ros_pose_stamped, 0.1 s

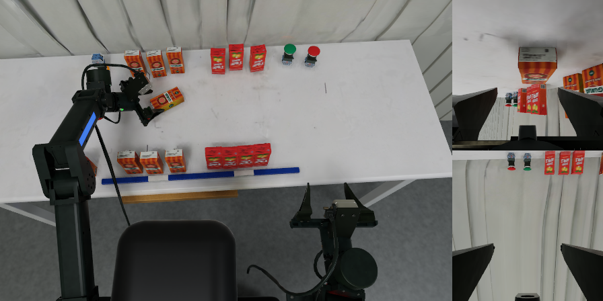R 253 -269 261, 100 -1 -8, 1 100 0, 79. L 607 169 61, 39 -69 -61, 86 50 -2, 82. Camera 61 -48 927, 39 -1 -92, -2 -100 0
right_pose: {position: {x: 0.2525, y: -0.2695, z: 0.2610}, orientation: {x: 0.006, y: 0.735, z: -0.004, w: 0.678}}
right_gripper: {position: 0.0790}
left_pose: {position: {x: 0.6069, y: 0.1685, z: 0.0611}, orientation: {x: 0.442, y: 0.779, z: -0.229, w: 0.381}}
left_gripper: {position: 0.0820}

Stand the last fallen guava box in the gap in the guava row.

right_pose: {position: {x: 0.2525, y: -0.2695, z: 0.2611}, orientation: {x: 0.007, y: 0.735, z: -0.004, w: 0.678}}
right_gripper: {position: 0.0796}
left_pose: {position: {x: 0.6167, y: 0.1662, z: 0.0586}, orientation: {x: 0.439, y: 0.781, z: -0.221, w: 0.386}}
